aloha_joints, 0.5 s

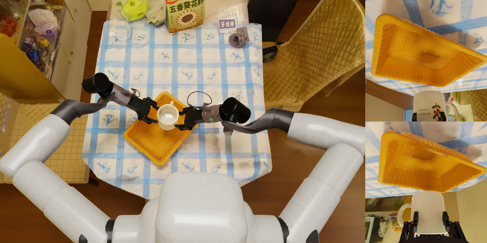R joints 90 42 -107 -106 -103 -29 -13, 398 33 193, 15 68 -72, -97 23 2, 45. L joints -82 54 95 -83 136 -5 69, 419 130 195, -14 -68 -72, 98 -20 0, 46. Camera 33 38 1174, 34 -1 -94, -1 -100 1
[-1.426, 0.936, 1.650, -1.447, 2.380, -0.088, 1.205, 0.65, 1.572, 0.724, -1.860, -1.848, -1.800, -0.512, -0.231, 0.64]

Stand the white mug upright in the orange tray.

[-1.527, 0.858, 1.862, -1.424, 2.490, -0.077, 1.136, 0.63, 1.538, 0.457, -1.872, -1.696, -1.703, -0.694, -0.071, 0.62]
